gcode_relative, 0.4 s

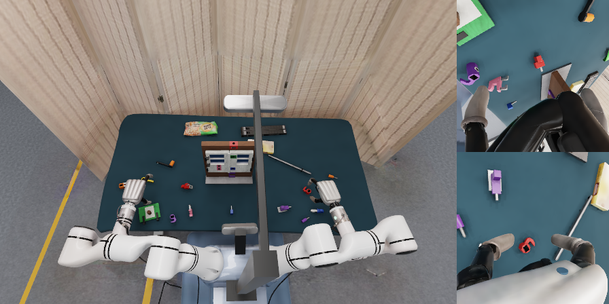R 312 -347 150, 39 33 -86, 89 12 45, 48, tips 13 89 129, 5 131 152, -8 78 94, -25 82 77, -43 76 77. L 327 393 165, 31 -58 -76, 91 -5 41, 100, tips 29 68 141, 40 161 142, 34 75 79, 51 74 70, 61 80 51. Camera -129 49 1255, 51 -2 -86, -2 -100 0

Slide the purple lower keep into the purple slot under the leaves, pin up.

T1 G91 G1 X-11.9 Y34.5 Z-32.5 A3.0 B9.1 C1.8 S28.4
T1 M100 (thumb) 0.4 4.1 -6.6
T1 M100 (index) -0.1 -8.3 -1.3
